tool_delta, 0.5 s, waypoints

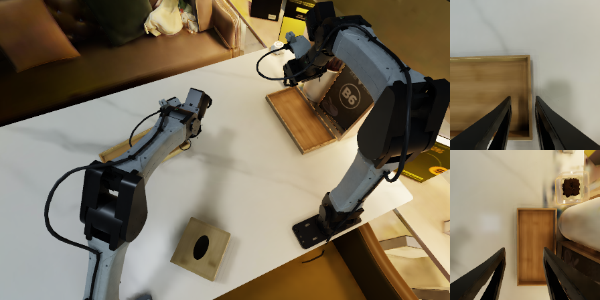R 215 536 545, -15 92 36, 91 -1 40, 54. L -159 662 437, -36 80 48, 83 4 56, 35. Camera 710, 0 88 48, 100 0 0

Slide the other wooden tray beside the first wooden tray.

R500500500500500500501 L488514518496501498501
